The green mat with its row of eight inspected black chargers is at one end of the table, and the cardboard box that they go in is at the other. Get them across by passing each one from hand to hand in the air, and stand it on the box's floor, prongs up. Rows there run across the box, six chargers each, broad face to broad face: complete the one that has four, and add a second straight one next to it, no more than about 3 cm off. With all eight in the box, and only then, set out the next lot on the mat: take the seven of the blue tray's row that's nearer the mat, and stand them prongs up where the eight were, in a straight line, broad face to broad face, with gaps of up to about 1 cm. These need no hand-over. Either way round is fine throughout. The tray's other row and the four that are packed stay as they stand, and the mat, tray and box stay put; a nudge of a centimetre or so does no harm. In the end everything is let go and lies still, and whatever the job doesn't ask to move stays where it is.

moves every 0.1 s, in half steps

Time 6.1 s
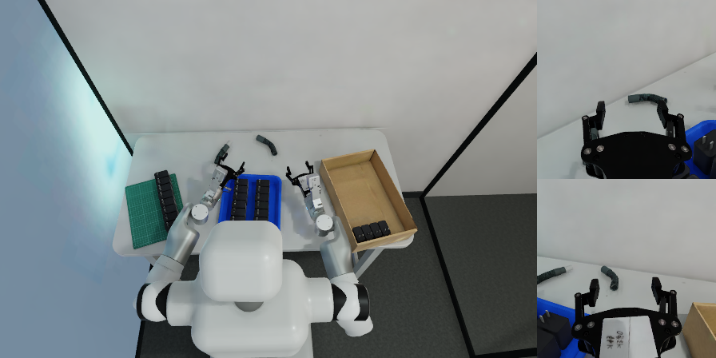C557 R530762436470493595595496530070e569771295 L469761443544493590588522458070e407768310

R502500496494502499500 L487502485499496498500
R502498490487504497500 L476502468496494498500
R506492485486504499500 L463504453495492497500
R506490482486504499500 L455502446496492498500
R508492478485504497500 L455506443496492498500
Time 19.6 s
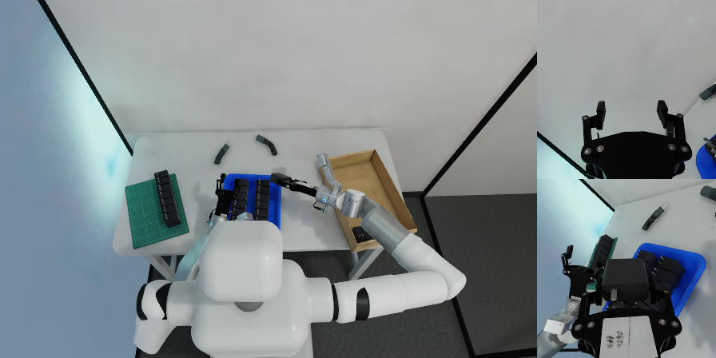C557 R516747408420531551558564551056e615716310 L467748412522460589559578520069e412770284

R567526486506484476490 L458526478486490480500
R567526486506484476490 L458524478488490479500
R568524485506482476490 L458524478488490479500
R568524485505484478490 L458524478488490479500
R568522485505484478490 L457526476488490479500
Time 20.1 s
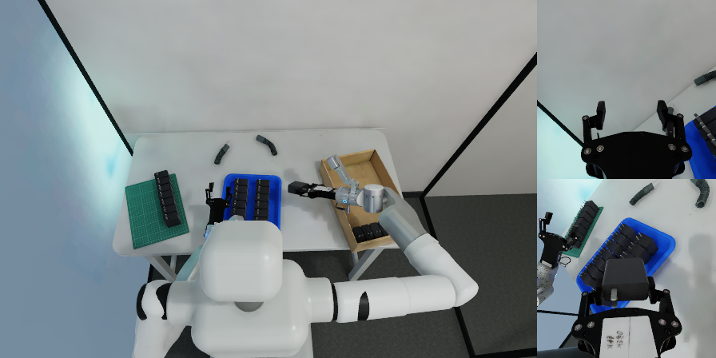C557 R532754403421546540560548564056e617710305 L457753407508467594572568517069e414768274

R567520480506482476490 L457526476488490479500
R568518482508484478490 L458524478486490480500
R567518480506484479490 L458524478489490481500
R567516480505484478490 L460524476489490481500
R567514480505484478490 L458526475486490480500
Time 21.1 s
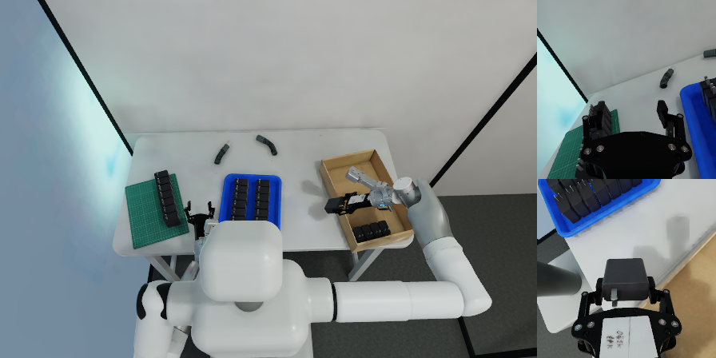C557 R566763391435573522547516587056e618703299 L436765395484490598590540519069e418761257

R566506479508482478490 L458524475488490479500
R569504479508482478490 L460524476486490480500
R568506482506484479490 L460524476487490482500
R570506484505484478490 L458526475489490481500
R570506484506484476490 L458526475488492479500
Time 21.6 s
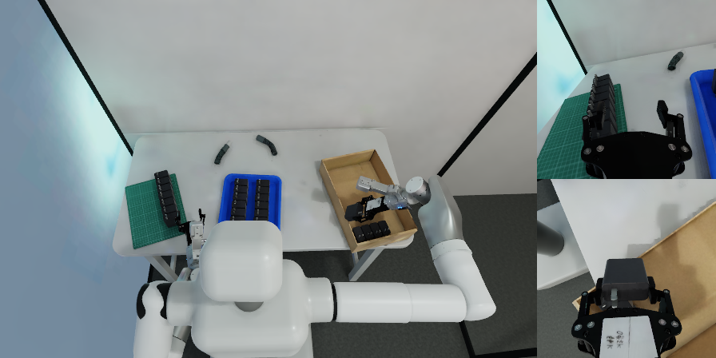C557 R583765386449584516533502594056e618701296 L427771390475505597594524523069e420756250

R568504488508482478490 L460524476486492480500
R571504488506482479490 L458524475487490482500
R570504491506484479490 L460524476489490483500
R572504492506484476490 L460524476490492485500
R570504496506482476490 L466520481493494488500
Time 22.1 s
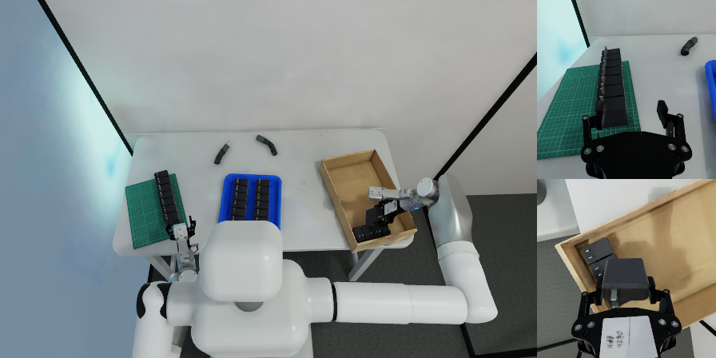C557 R601767383465592514515491598056e618700295 L417777384471519594595511528070e422752245

R567504499506484479490 L472516485494496492500
R540502501504492489490 L482510491
R533502499503490487490 L486508493496498498500
R538502499504486483490 L489510493496498495500
R530500501505490488490 L491506495
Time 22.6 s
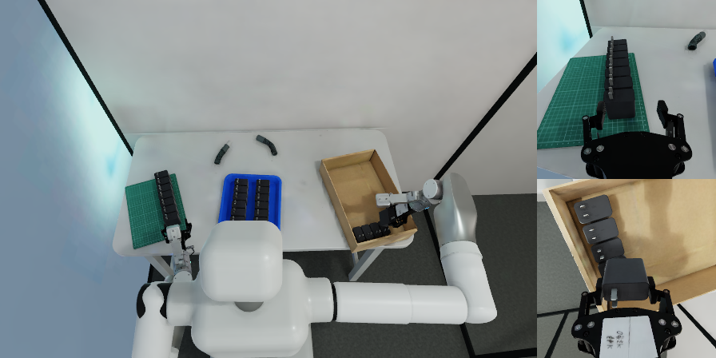C557 R613768383476596515502485599056e618700295 L414780382470523593595507529070e422750243

R523500502506488485490 L489508493496496495500
R526500499506484479490 L486510493494496492500
R511500501503490487490 L489506493496498495500e493496498
R512500498504492489490 L491504495497498497500
R514500498504488486490 L491508495497498497500
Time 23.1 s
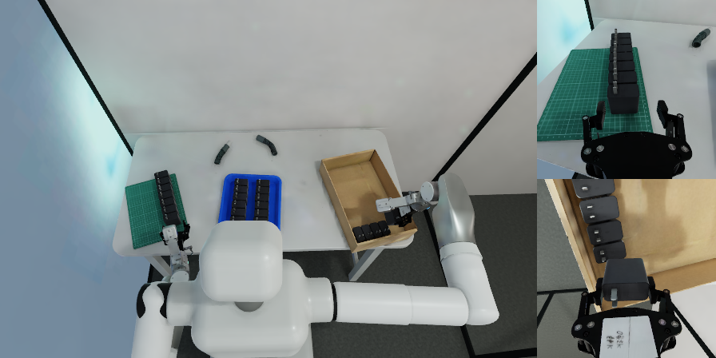C557 R617768383488598517489482598056e618699293 L412781381469527591595503531070e422749243

R516502497503488485490 L488508495497496497500
R514504498503490487490 L491510495496498495500
R513502497503488487490 L491510495496498495500
R515502496503488485490e498480491 L489508496496498495500
R510502497502492490490e498480494 L492506496
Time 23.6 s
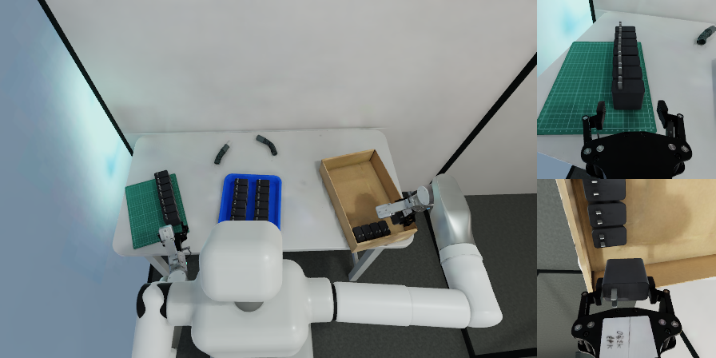C557 R621768384498598520477480595056e618697292 L410783380469530590594500533070e422749242

R505506493 L495502497
R501506494 L497502497
hold
hold
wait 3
R503514503495502497490 L496522508
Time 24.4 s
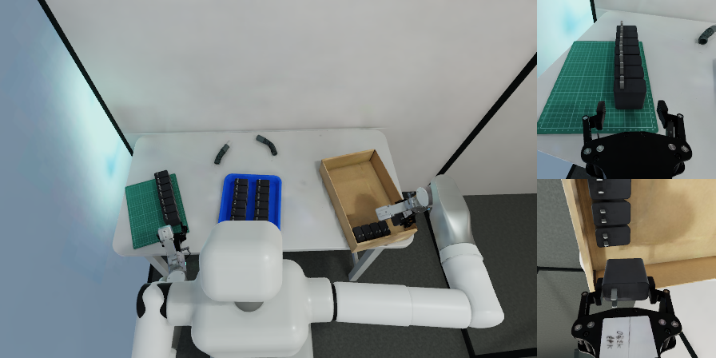C557 R622769383500598519476482595056e618696292 L409784380469531590594500533070e422750243

R502530506489502496490 L496542517497502500500
R494546508486502496490 L490550529
R495552509486502496490 L487548537
R493558504486500499490 L485538544
R493560498486500499490 L485530544
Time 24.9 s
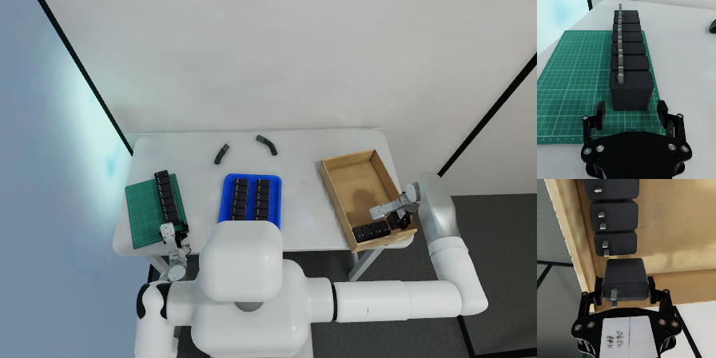C557 R622781384504600507477494597056e618706300 L407795388469532590595500532070e421757250

R494560492486500499490 L486520540
R493554495489500499490 L487518534
R497536497 L492510522500500500473
R497524500 L496504508500500500473
R498514501500500500514 L498500501500500500481
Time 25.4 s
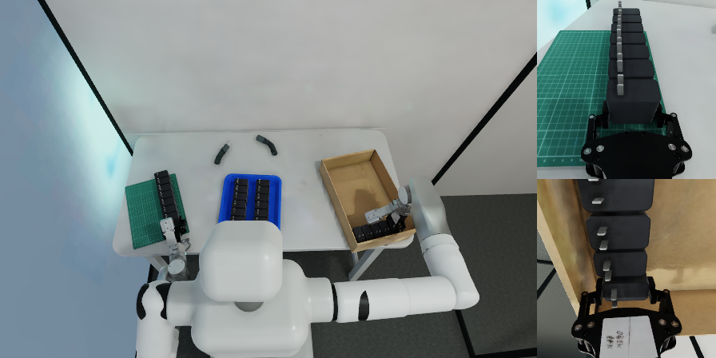C557 R621791383505600502477500597057e617710304 L405798393469532590595500532056e421761255

R497508500500500500505 L498500501500500500487
R498504501 L500490500504504507487
R499504498 L500480497507506515487
R499482498501500502500 L504468492510508518490
R497462500 L507460489508508516490
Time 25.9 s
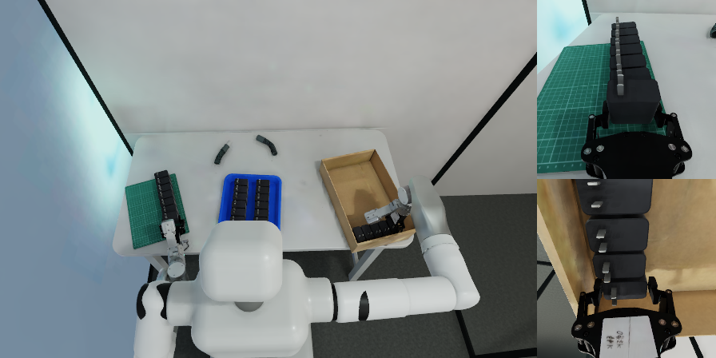C557 R621790383505600502477499597061e617710304 L405794393470526592595506529056e419759254

R500440503506506508500 L509452492510508515490
R497430505513510515500 L509450495510506515490
R485432504513516518500 L517456499510506515490
R465440505512518521500 L527458504511508517490
R446460504504518523500 L533464509510508515490
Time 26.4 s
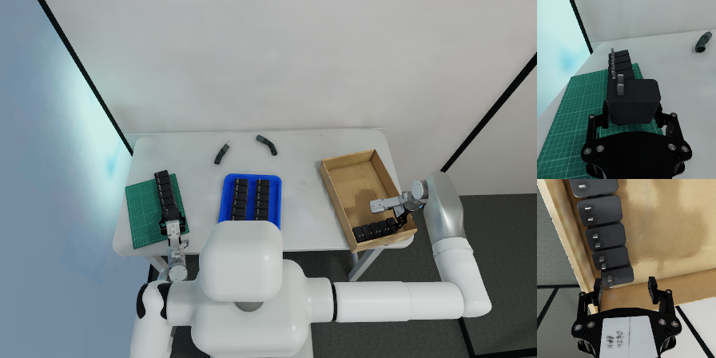C557 R616775384491599511489488599061e618703298 L408783392473513595595518525056e416756251

R440474500495520522500 L534466513510508515490
R430488501492520522500 L537468516510506515490
R429492499491518523500 L538470518509506514490
R426492499492516525500 L542476519509508514490
R426492499491518523500 L542478519509508514490
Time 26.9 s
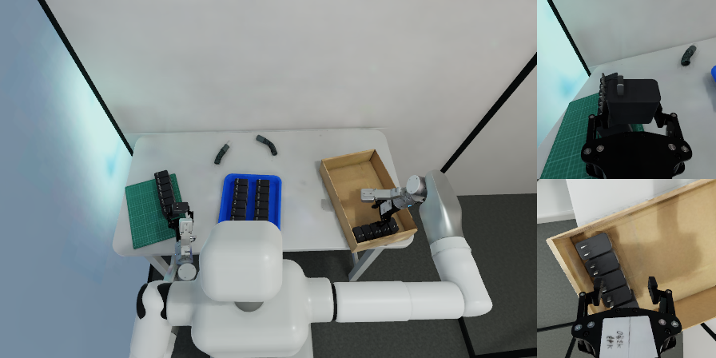C557 R597771384470595510513494599061e618703299 L418775396478502598593531520056e415758255

R426494499491518523500 L542480519509506514490
R426496502494518524500 L541480521509506514490
R427498503494518524508 L542482522509506514490
R429498502492518525508 L541480521510506515490
R429496505492518525506 L541482521509508514490
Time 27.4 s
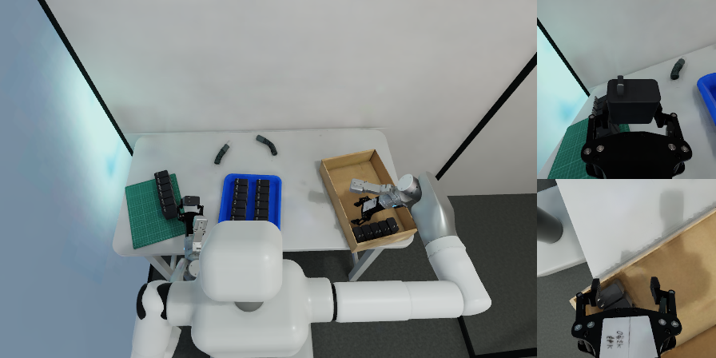C557 R579768386451587512531504595068e618703299 L428770401484492598589542518056e415762261

R428496508491518523500 L541482521509508514490
R428496511491518523500 L542480522510506515490
R427496512494518524500 L542480522509506514490
R428494513494518524500 L544482521509506514490
R431494514491518523500 L542480519509506514490
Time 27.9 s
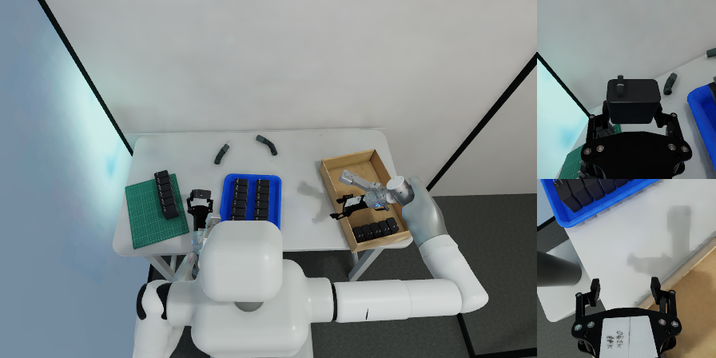C557 R562766390438576517544517588068e618705301 L437766406491483598584551517056e415766267

R430494516492518525500 L541482521509508514490
R430492519494518524500 L541478521512508514490
R430494519494520524500 L542478519510508515490
R427492519492518525500 L542478519509506514490
R430494516491518523500 L541478521509506514490
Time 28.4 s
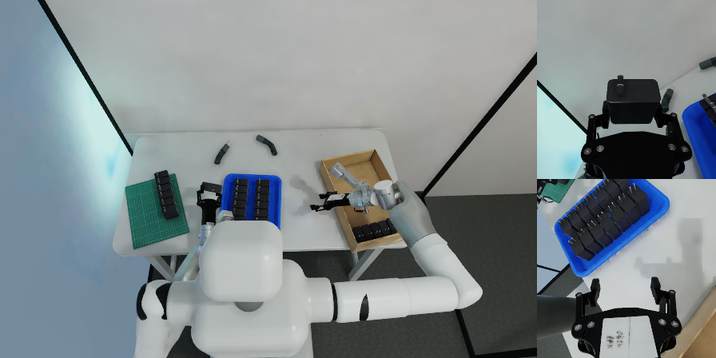C557 R544763396425561527556535576068e617709304 L448760411500474597577562516056e415769275

R430492519494518524500 L541478521509508514490
R429490518494518524500 L541478521510508515490
R429488518494518524500 L541476521510506515490
R429486518495518525500 L542476519509506514490
R429486518493518526500 L541474518509508514490
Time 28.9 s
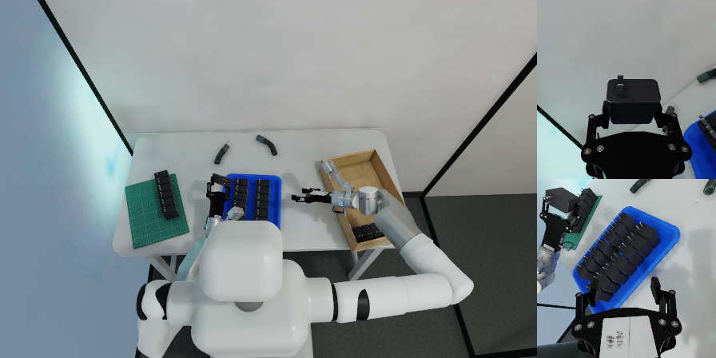C557 R527759403420546539559551562068e616714308 L458755416509467594569570517056e415771283

R429484518492518525500 L541476518510508515490
R430480519494518524500e491522523 L539474519510506515490
R430476516495518525500e489522525 L539474519509506514490
R432474515495518525500 L538472518509508514490
R433468517495518525500 L538472518510508515490
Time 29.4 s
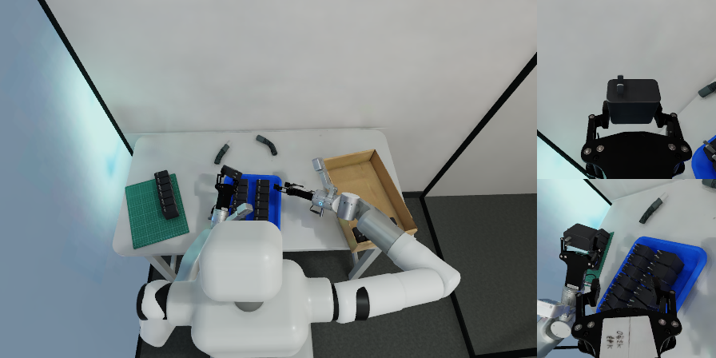C557 R511753409420530552557567548068e613720314 L467749421519462591561577519056e415772291

R435468515494518524500 L538472518510506515490
R438458513495518525500 L538472518508506516490
R444456511495516525500 L537474516509506514490
R463472505496510517500 L523480509506504508490
R468464506496512517500 L533476514507508512490
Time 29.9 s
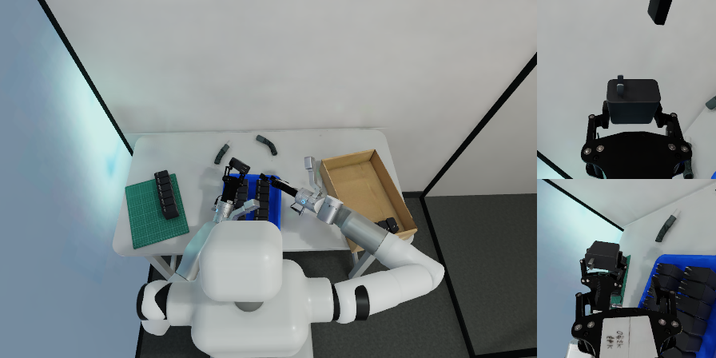C557 R499744413425519563550579536068e609728319 L475743425528459587552582522056e414772299

R465450511494518521500 L548462520511510519490
R463448505495518525500 L542460519514510523490
R470458502495518525500 L533470514514510523490
R483482498496510514500e481532505 L518486509509506514490
R489494496e490518501 L507494502504502505490
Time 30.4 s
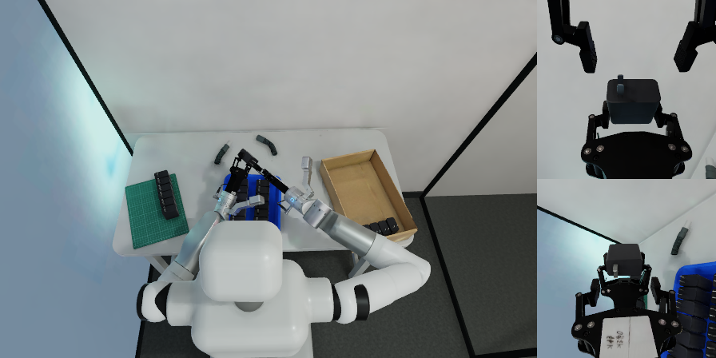C557 R494735414432510573541587527068e604735323 L482737429540457581541588526056e412770307

L506500498
L505500496
L503498497
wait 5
R489502512
R481504524
R471502534
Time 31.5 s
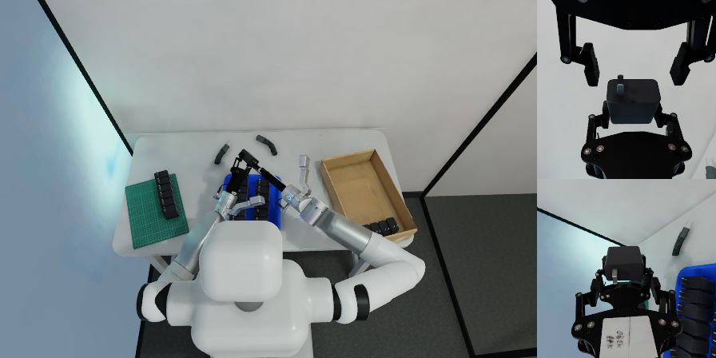C557 R492736417432510573541588526068e602737324 L482737428540457581540588526056e412770308

R467500541
R470498533
R476498525501500502500
R489500515501500502473
R495498504500500500473
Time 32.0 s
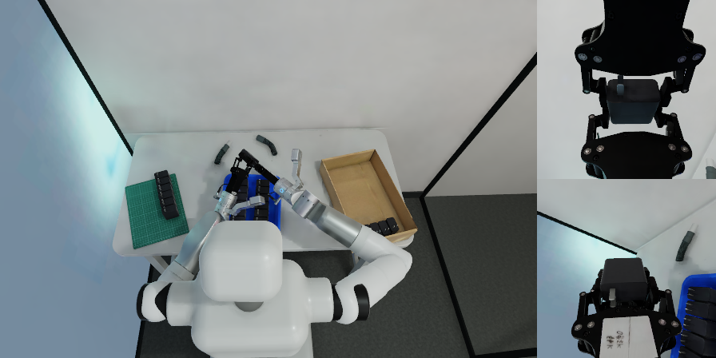C557 R486737424432510573540588526058e596741331 L483737428540457581540588526056e412770308

R498496501500498500482
R501498502500500500486
R501500502500500500486 L500500500500500500514
R501498502500500500486 L500500500500500500514
L500500500500500500512
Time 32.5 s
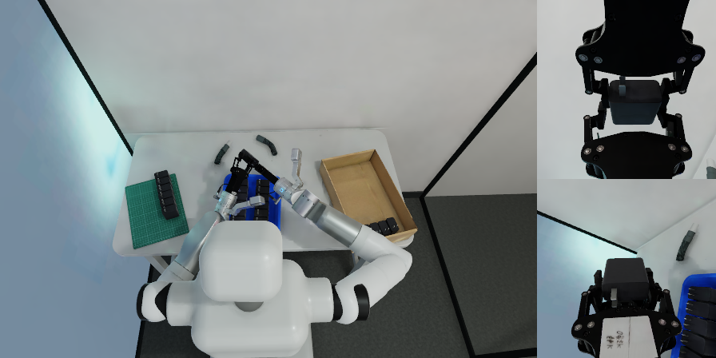C557 R486737424432510573540588526056e596740331 L483736428540457581541588526068e412770307

hold
R513498484503496495490 L496508493499500498500
R526496468504492489490 L492512484497498497500
R545500463505490488490 L484520472496498495500
R554506462504490489490 L477522467496498495500
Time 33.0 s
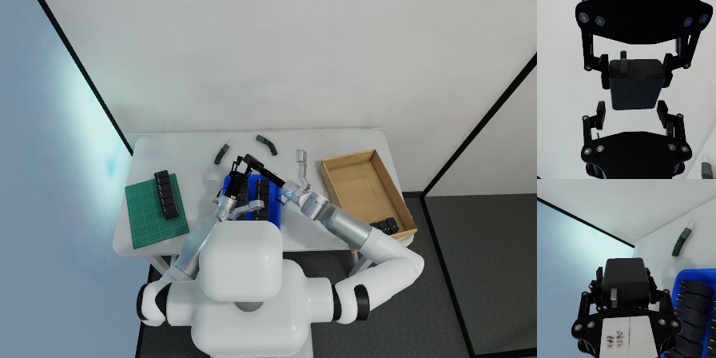C557 R492736418428513569544584531056e602735326 L481738424539457581543587526069e411771303

R564520470503490485490 L472526469496498495500
R563524476506488482490 L467526473496496495500
R567526480506486479490 L464526475492494491500
R567528483505484478490 L461526478491494486500
R569528489506486476490e525464461 L459526479489492483500
